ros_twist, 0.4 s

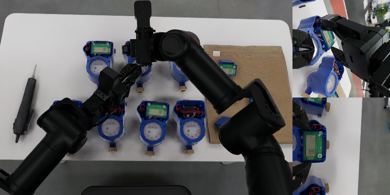R 610 -5 111, 46 4 -89, 7 -100 -1, 71. L 540 3 112, 76 -53 -37, -57 -82 0, 0. Camera 152 0 943, 32 -3 -95, 1 -100 3

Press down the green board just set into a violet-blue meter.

right_twist: {linear: {x: 0.000, y: -0.001, z: -0.002}, angular: {x: 0.00, y: 0.00, z: 0.00}}
right_gripper: {position: 0.061}
left_twist: {linear: {x: 0.000, y: 0.000, z: 0.000}, angular: {x: 0.00, y: 0.00, z: 0.00}}
left_gripper: {position: 0.000}
